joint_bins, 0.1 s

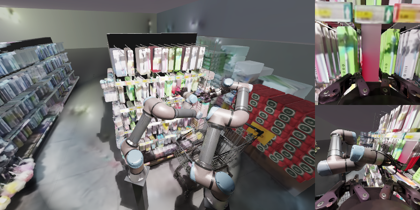R joints 76 -49 34 -25 -38 25, 658 -111 1218, -28 87 -40, 92 36 14, 79. L joints 49 -54 76 -167 -17 -213, 808 111 1214, 81 56 -18, 57 -82 0, 55. Camera -466 0 1823, 81 23 -54, 27 -96 0

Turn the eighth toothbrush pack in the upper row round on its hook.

128 128 128 128 128 128 231 126 125 139 99 116 153 42
